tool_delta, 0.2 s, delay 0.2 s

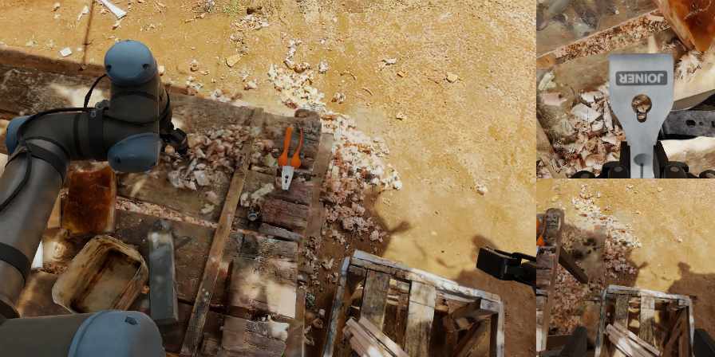R 347 648 189, 8 88 48, 98 2 -20, 88. L -228 892 531, -7 99 15, -84 -14 53, 21. Camera 1073, 0 90 44, 100 0 0

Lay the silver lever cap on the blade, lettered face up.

R500500500 L495525520489504466489
